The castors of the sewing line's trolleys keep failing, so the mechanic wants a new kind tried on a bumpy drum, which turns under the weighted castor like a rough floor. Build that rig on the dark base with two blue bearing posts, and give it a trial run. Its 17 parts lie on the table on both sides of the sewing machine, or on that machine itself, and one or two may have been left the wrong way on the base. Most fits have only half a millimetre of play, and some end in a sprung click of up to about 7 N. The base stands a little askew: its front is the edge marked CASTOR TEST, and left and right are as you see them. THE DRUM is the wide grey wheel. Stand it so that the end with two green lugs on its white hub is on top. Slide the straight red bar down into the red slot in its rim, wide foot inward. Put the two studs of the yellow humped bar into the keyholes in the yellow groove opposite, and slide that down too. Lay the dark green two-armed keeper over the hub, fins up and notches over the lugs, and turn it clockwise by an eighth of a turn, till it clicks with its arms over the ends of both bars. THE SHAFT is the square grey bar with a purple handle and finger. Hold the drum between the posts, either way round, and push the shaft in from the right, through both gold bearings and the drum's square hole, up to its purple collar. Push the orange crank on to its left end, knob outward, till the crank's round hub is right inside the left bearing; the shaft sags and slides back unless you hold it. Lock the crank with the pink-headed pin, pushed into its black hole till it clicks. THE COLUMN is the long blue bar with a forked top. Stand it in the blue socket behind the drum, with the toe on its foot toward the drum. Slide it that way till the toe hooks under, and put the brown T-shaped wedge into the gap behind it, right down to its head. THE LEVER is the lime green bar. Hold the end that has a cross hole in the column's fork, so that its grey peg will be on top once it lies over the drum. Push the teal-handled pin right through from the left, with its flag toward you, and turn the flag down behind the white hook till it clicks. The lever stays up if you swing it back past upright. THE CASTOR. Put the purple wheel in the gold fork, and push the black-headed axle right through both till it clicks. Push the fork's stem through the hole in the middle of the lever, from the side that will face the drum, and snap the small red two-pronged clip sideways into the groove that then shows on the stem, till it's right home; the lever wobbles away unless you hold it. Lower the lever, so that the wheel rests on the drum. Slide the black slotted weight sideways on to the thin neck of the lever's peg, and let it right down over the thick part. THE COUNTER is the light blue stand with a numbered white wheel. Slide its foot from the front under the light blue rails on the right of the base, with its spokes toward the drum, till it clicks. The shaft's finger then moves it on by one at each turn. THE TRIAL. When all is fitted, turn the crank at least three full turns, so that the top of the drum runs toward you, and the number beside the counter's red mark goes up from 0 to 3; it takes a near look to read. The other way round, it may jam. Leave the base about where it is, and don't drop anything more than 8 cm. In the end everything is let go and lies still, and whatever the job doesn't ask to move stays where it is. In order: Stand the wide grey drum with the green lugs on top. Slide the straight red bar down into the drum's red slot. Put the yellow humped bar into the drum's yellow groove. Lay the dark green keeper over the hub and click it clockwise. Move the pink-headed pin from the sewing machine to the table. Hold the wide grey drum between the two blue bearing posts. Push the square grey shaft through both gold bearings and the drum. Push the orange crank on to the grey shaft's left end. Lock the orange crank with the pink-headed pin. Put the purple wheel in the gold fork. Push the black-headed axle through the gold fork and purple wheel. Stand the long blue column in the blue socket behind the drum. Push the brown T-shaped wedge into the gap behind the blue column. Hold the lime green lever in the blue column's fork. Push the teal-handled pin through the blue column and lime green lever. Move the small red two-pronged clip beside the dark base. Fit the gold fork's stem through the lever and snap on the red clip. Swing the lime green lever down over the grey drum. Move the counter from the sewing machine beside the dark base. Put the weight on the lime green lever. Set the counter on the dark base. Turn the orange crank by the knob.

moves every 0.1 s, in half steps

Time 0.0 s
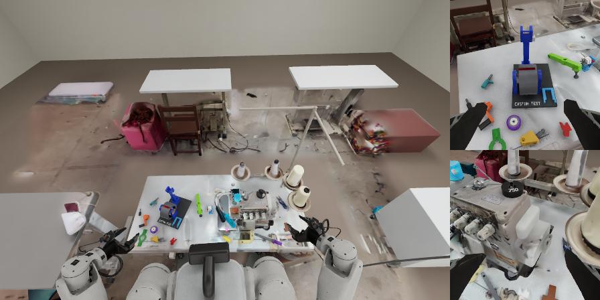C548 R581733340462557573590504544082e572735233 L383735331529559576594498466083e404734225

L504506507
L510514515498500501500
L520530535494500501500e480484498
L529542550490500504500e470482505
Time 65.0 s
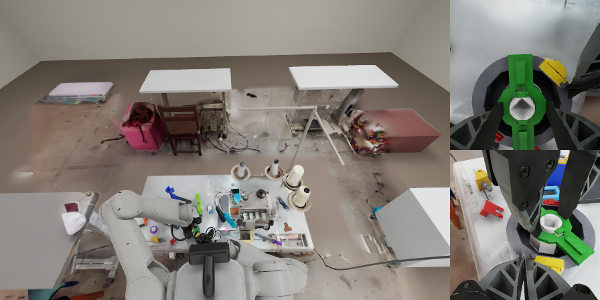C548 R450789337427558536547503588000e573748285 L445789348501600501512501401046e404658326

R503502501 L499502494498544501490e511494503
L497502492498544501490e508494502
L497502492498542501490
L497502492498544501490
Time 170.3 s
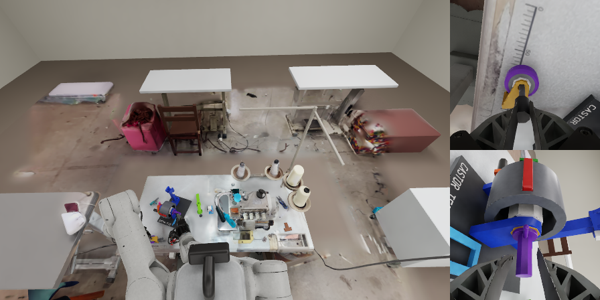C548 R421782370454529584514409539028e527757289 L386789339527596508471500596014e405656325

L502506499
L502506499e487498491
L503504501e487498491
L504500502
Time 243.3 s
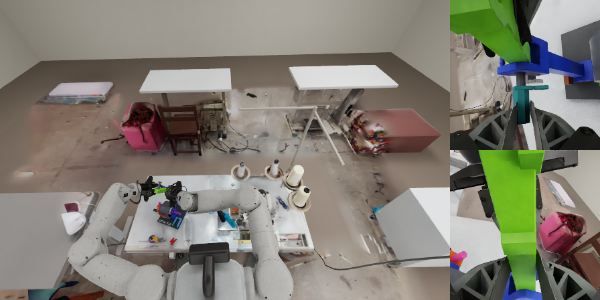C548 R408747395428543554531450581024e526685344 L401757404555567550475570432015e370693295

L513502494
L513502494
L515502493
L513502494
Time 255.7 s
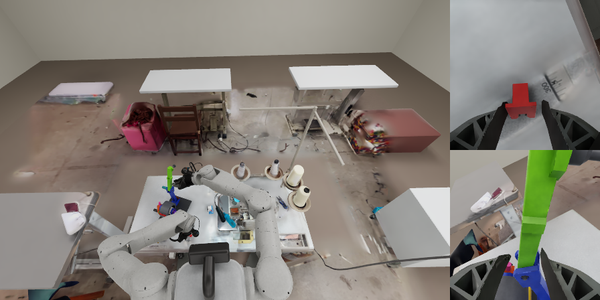C548 R418742402413547512532536588035e536697344 L439802346491599505453500412039e380716302

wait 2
L502488499
L502478499
R504508491500500496500 L497454499501498497500
R507514481501500490500 L493436497501496494500e477456493
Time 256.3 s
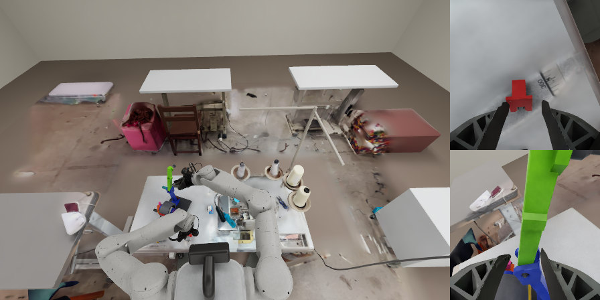C548 R418744401414549513533536587035e537696344 L440796345492600504454500411039e378713300

R517530459500498481500 L457430496504484481500e445434438
R525544442499498472500 L421432495508474467500
R532562419498496463500 L384448488502462458505
R534570403497496457500 L373466478496460453505
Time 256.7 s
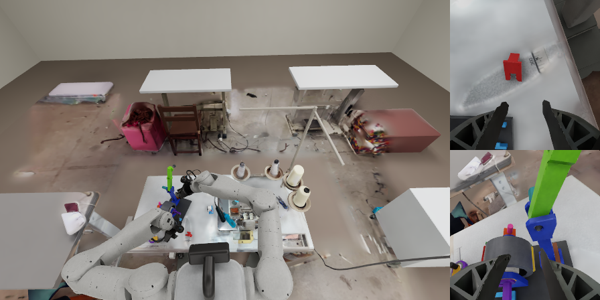C548 R424754388427567512540529587035e541695344 L427783344520598507471513405042e367698281

R537574397497494454500e506508499 L359486478494456452505
R538574396497494454500e493512500 L356498477491456451500
R536574395496496455500 L360514477486458452500
R535576393496494453500 L366526478485460453500
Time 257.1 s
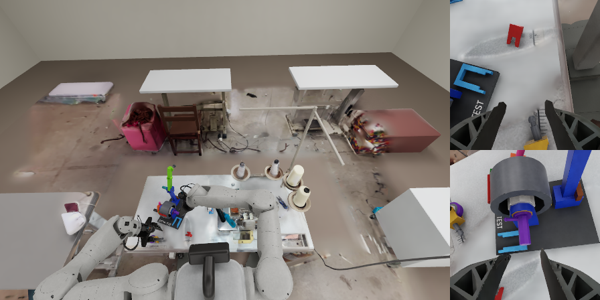C548 R432768371450586509546518587035e540695344 L405782341550586511500513401045e365685266

R536576395496494453505 L390536479484470460500
R538576398497494454505 L413542481487478468500
R535568412497494462500e435476498 L449534490491486478500
R530558427498496466500e436470495 L466526491493492488500
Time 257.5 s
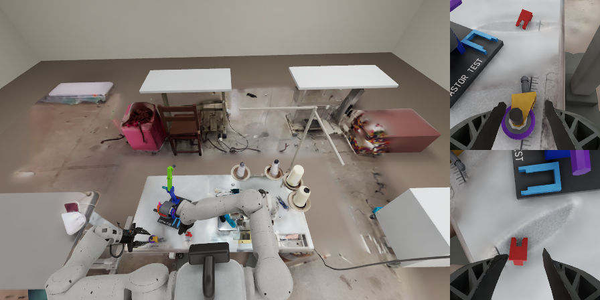C548 R438783350478597504546507588040e528694344 L387787338568572514518502402045e365691270

R525536461501498476500 L488512496497496495500
R516522476502498485500 L495508496
R508510495503500493500 L501504497
R502504499e492486498
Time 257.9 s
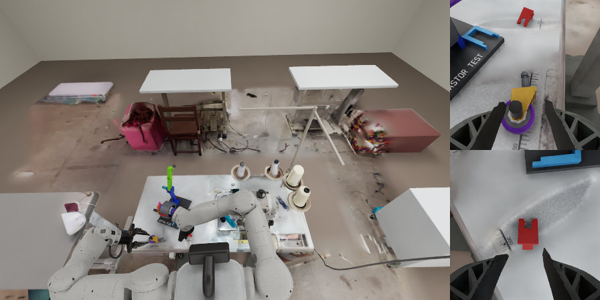C548 R441788344490599504546501589040e521692343 L386789338569571515520501402045e365693272

R502502503e496486500
R504500502
hold
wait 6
R499514503
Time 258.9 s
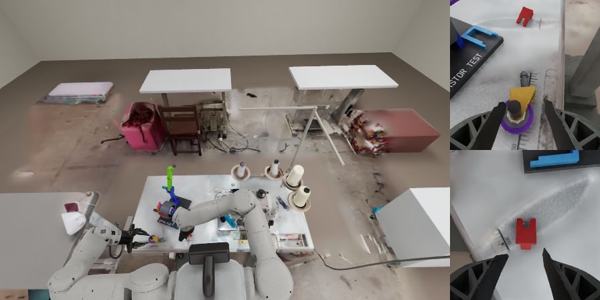C548 R442789344490599505546500589040e520691343 L386789337569571515520501402045e365693272

R498526504
R497542502
R494548501497498499500e480516494
R494544499e478510495
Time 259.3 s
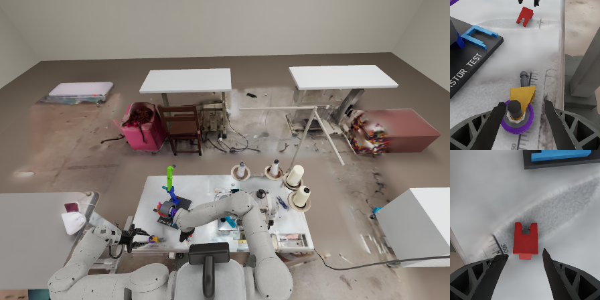C548 R441795345490599504545501589040e519694342 L386789337569571515520501402045e365693272

R498534504
R498520501500500500473
R499508498500500500473
R496502498500500500483
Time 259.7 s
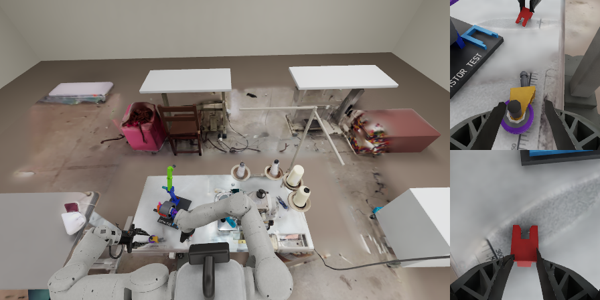C548 R441799345491599504545500589026e517695342 L386789337569571515520501402045e365693272

R499502498500500500488
R499502498500500500488
R499502498500500500488
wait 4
L510508501500502500500
L518518503499504498500
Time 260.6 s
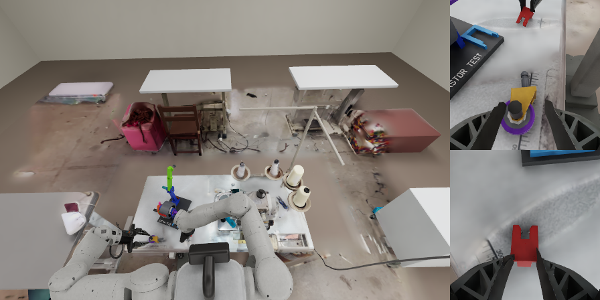C548 R441799345491599505545500589025e517695342 L387790338569571514520501402045e365694272

L530530503
L534534505
L532530501
L527524502
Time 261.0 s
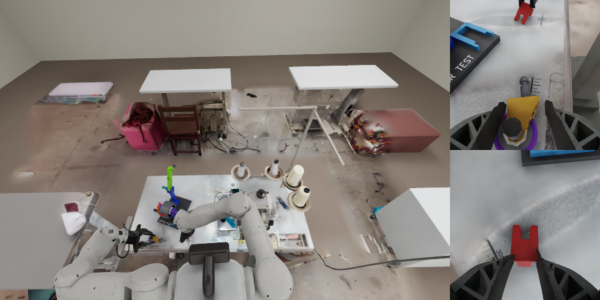C548 R441799345491599505545500589025e517695342 L392796339570571514519500402045e366697274

L514514500498502501475
L506504499498502501475
L502500499500502500485
L502498499500502500488
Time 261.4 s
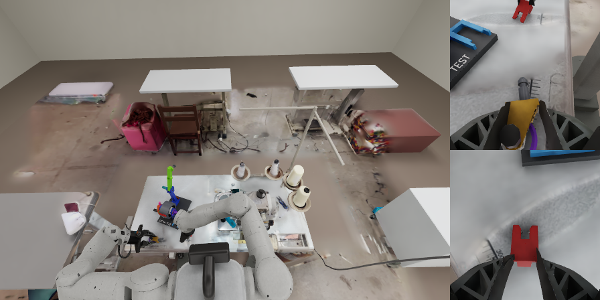C548 R441799345491599505545500589025e517695342 L393797339569571513519499402033e366698275

L502498499500502500488
L502498499500502500488
hold
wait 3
R499488498 L500486500
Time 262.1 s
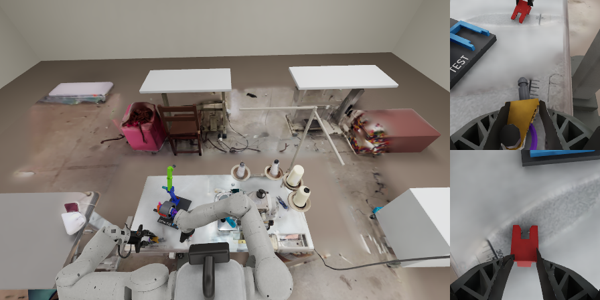C548 R441799345491599505545500589025e517695342 L394797339570571512518499402033e366698275

R499474498 L500474500
R497448514508496502490 L500450514496494500490
R496432531517494504490 L503432527492488498490
R490416563536486505490 L510412557482478497490
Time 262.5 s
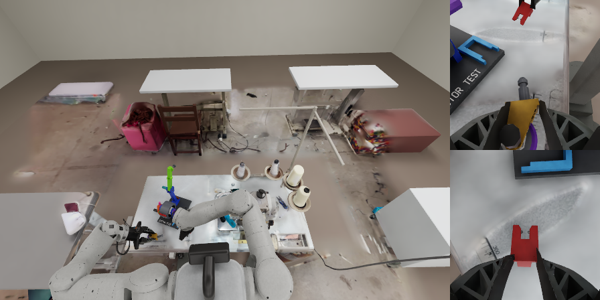C548 R441789350489599513542492590025e518688342 L394787341569571511524492403033e365694273

R485410589553480505490e503426498 L516404578470470497490
R484404599560476505490e504428495 L523392597471466495490
R489402603561474504490 L525390600470466493490
R491402602561474504490 L525390600468464494490
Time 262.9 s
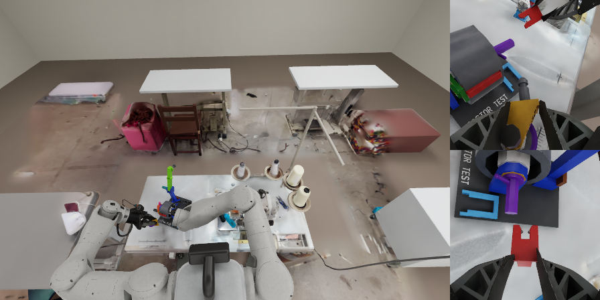C548 R437770371480584550528455585025e519676342 L398767358568573510547467418033e366694278

R490402605563476506490 L524390603468464494490
R493424580548482505490 L521410583476474496490
R499446559534486502490 L518430567486484500490
R497452552532488501490 L515444554486486500490
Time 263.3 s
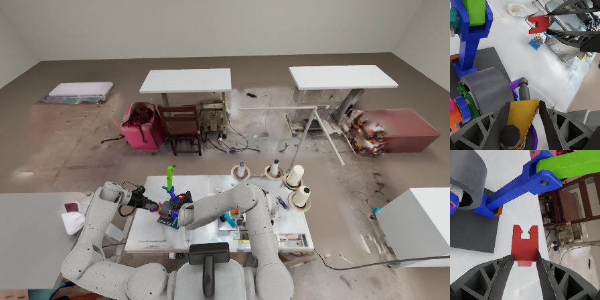C548 R436756386469563572520430569025e522670341 L401751372567573508560453435033e369695289

R497452552532488501490e513498501 L515444554486484500490
R496454550530490503490e514502503 L515450554491496508490
R498460546525490503490 L518452555495506515490
R495460545527490502490 L518448559497510518490
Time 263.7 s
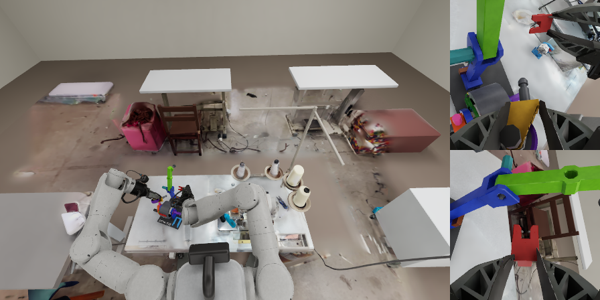C548 R434748395462548579516419556025e523670341 L404744381564577504563451441033e372691300

R500456549527492502490 L517442560497510518490
R496466538522494501490 L504438545496488512490
R493474530514494500490e502506503 L493436526495468508490
R487478525513494501490e502510503 L487442513497460502490
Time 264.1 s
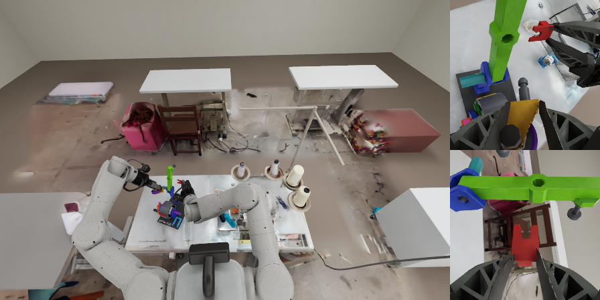C548 R433740403457534584514411543025e523669341 L406732390557582507573453451033e377676307

R492482524511498503490 L490444511496460500490
R488490515507498500490 L488454507494464501490
R486498508 L488458510495464503490
R484500505 L489464509496464505490e533408482
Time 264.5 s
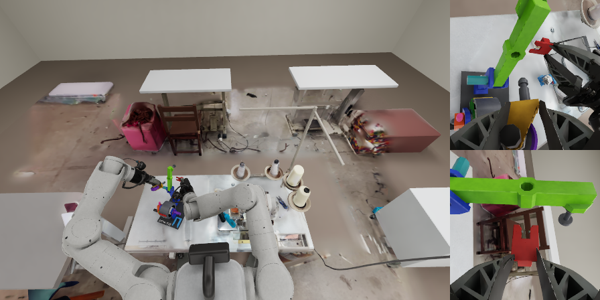C548 R431738406456530585514409540025e522670341 L405726391556581517582450471033e380661303

R483500506 L494468509495466503490
R489500505 L510506512497482502490
R496498500 L525542517
L525548517e528494534
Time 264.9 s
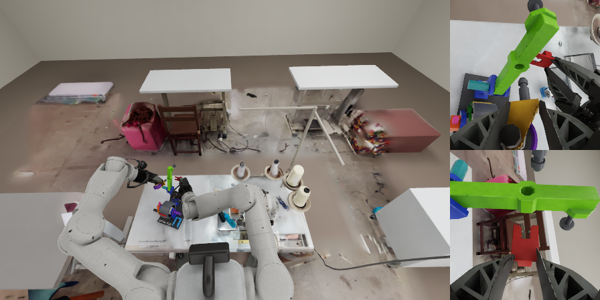C548 R429739407456530585514409540025e521671341 L408727395552582524585450483033e385652303

L515530521e534490535
L501514513
L499506506
L498502501
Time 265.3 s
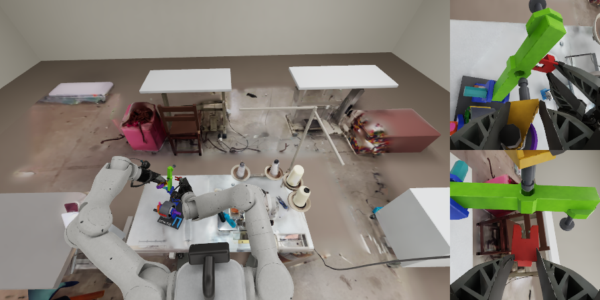C548 R429739407456530585514409540025e521671341 L410729397552582523586451484033e388651308

hold
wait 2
L496502500500498500490
L492502503
L495502503
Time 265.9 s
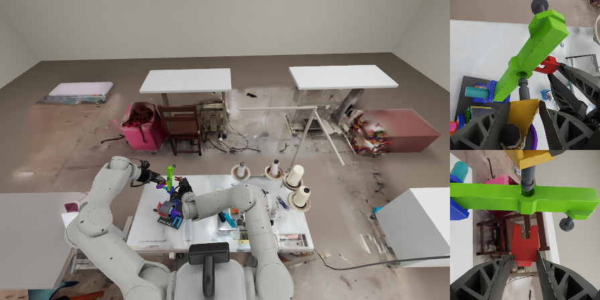C548 R429739406456530585514409540025e521671341 L409729398552582523586451484033e388652308

L497502502e510492505
Le509490504
hold
hold
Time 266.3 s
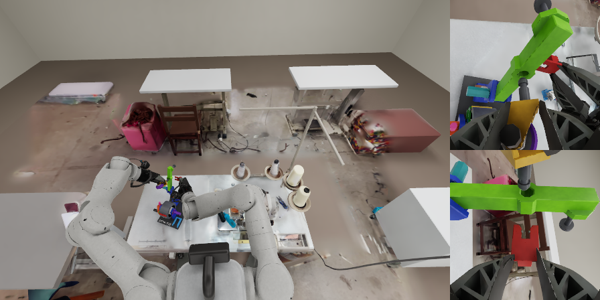C548 R429738406456530585514409540025e521671341 L409730398552582523586451484033e390651309

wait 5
L501500502
L501500506
L503502508
L504504507e524488516
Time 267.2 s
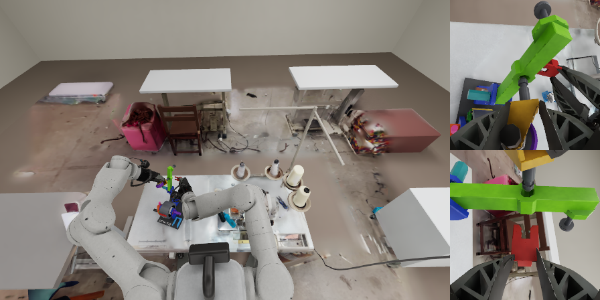C548 R429738406456530585514409540025e521671341 L409729399552582524585450484033e391651310

L506504506e528486518
L500508504
L501506506
L503506505
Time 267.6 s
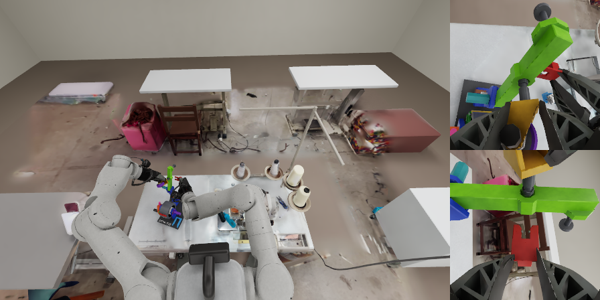C548 R429738406456530585514409540025e521671341 L409730400552582523586451484033e394650312

L503504505e520492513
L503504505e526490515
L498504501
hold
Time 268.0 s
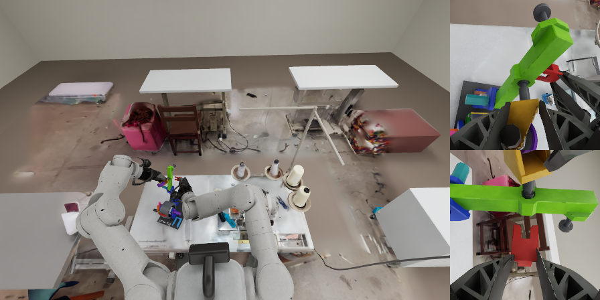C548 R429738406456530585514409540025e521671341 L410731401552582523586451484033e397649314

hold
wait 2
L502502503500498500490
L504504507498496501490
L505504508
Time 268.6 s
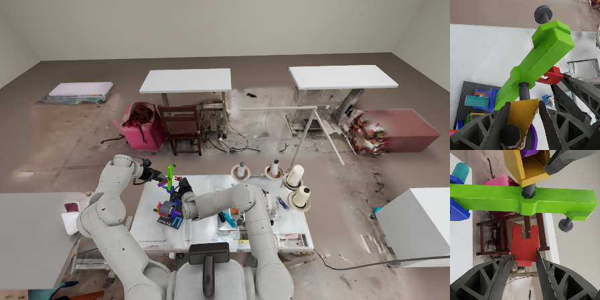C548 R429738406456530585514409540025e521671341 L410731402551582524586451486033e397649315

L505504508499496503490
L506506513e525498517
L507506515e529502524
L505508516
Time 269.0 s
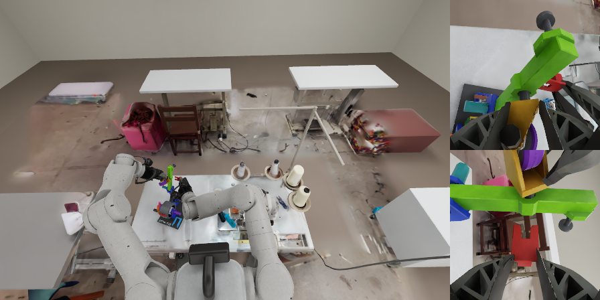C548 R429738406456530585514409540025e521671341 L411732404550583525587452488033e401649318

L504508514
L505506511
L506506510
L505504508e518506517
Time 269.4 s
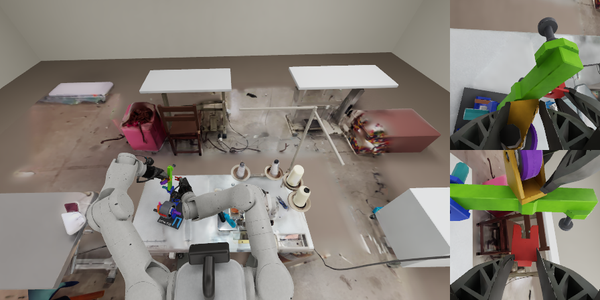C548 R429738406456530585514409540025e521671341 L412733406550583525587452488033e403650320

L504504507e520504516
L500502504
hold
hold
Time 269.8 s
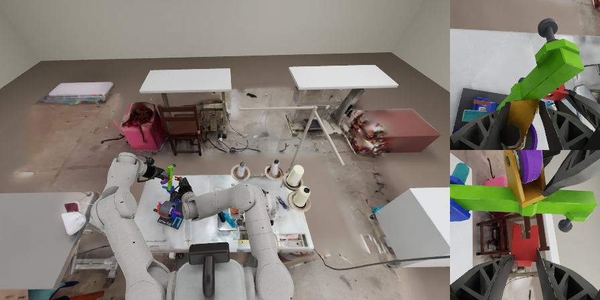C548 R429738406456530585514409540025e521671341 L412733407550583524587452488033e405651321

hold
R494500506498500501490
R490502511497498502490
R488500515
R490502514498498501490
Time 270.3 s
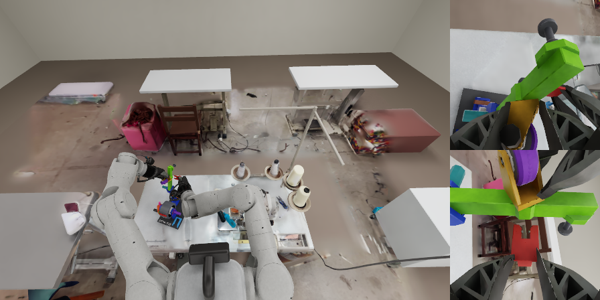C548 R427738408455531584514410541025e520671341 L412733407550583524587452488033e405651321

R494504506
R499504503
hold
hold
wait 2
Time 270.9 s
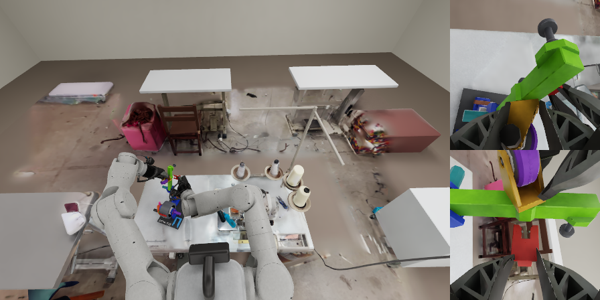C548 R427739409454532583514410542025e520671341 L412733407550583524587452488033e405651321

hold
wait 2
R497500502
R492500503497500499490
R489500502
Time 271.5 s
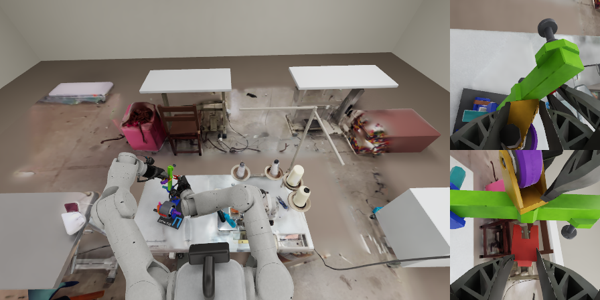C548 R426739409454532583514410542025e519672341 L412733407550583524587452488033e405651321

R488496503
R488496503
R489498502
R491500501
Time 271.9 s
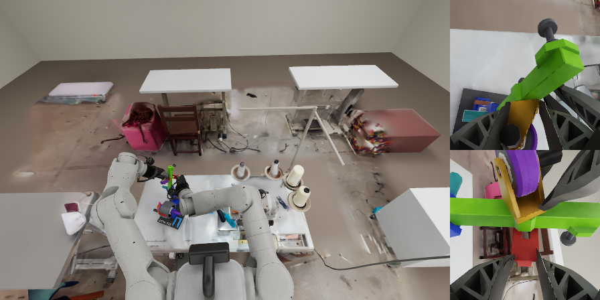C548 R424739410454532583514410542025e518672340 L412733407550583524587452488033e405651321

R493500500e502512503
R496500500e505512504
hold
hold
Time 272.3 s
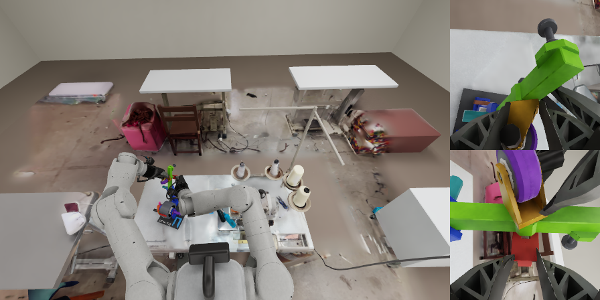C548 R423739410454532583514411543025e518673341 L412733407550583524587452488033e405651321

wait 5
R497500499500498500490
R496500500
R494498501501496502490
R492500503
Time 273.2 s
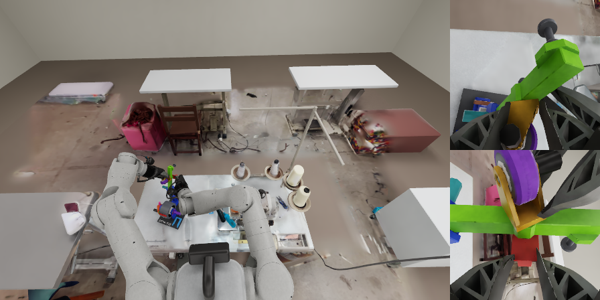C548 R422738410453532582513411543025e518674341 L412733407550583524587452488033e405651321

R490502504
R488500503
R488500503
R488500503e499516503 L503500498
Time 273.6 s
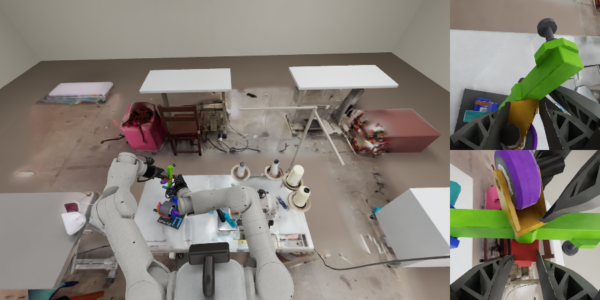C548 R420739411453532582513410543025e517674341 L412733407550583525587452487033e405651321

R489498502e502516503
R492500503
R496498500
hold
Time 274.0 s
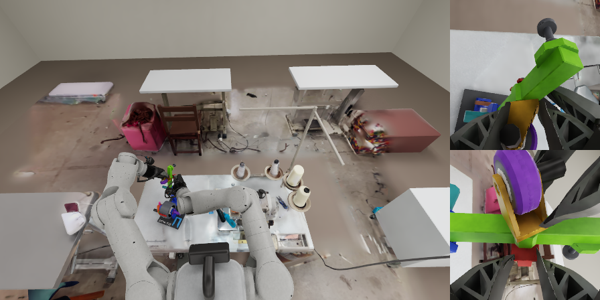C548 R420739411453532582513411543025e517676341 L412733407550583525587452487033e405651321

hold
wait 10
R497498499500500500514 L502500499498500501514
R497498499500500500514 L502500499498500501514
R497498499500500500510 L499500503500500500510
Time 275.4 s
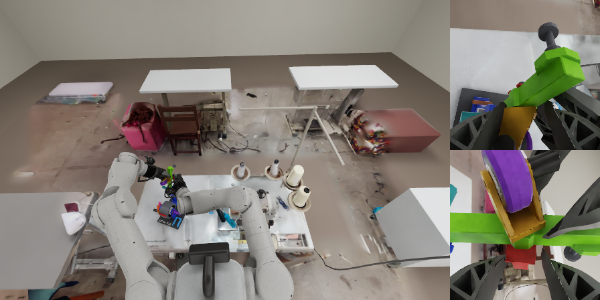C548 R419738411453532582513411543037e517676341 L413733407550583524587451488045e405651321

L494502501
L494502501
L496502500
hold
R503498493 L494494499
